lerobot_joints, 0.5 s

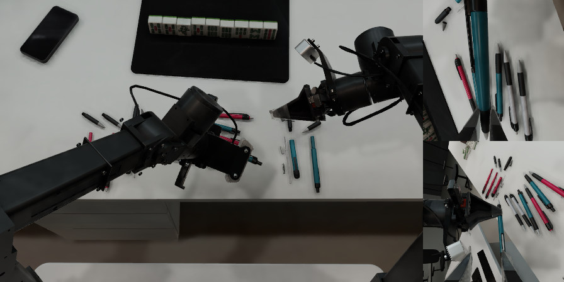R joints 5 105 83 -69 -61 -23, 322 -125 179, -8 87 -48, 39 -42 -82, 30. L joints -46 100 69 -30 -2 72, 302 2 93, 34 -34 -88, -81 37 -45, 10. Camera 0 1 850, 37 0 -93, 0 -100 0
{"right_j1.pos": 5.1, "right_j2.pos": 105.2, "right_j3.pos": 83.1, "right_j4.pos": -69.1, "right_j5.pos": -61.1, "right_j6.pos": -22.8, "right_grip.pos": 34, "left_j1.pos": -46.0, "left_j2.pos": 100.0, "left_j3.pos": 69.0, "left_j4.pos": -29.7, "left_j5.pos": -2.0, "left_j6.pos": 72.0, "left_grip.pos": 11}

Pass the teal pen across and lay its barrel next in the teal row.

{"right_j1.pos": 10.1, "right_j2.pos": 103.4, "right_j3.pos": 77.2, "right_j4.pos": -54.8, "right_j5.pos": -61.0, "right_j6.pos": -12.1, "right_grip.pos": 35, "left_j1.pos": -43.5, "left_j2.pos": 91.1, "left_j3.pos": 52.4, "left_j4.pos": 0.2, "left_j5.pos": 0.6, "left_j6.pos": 84.9, "left_grip.pos": 0}
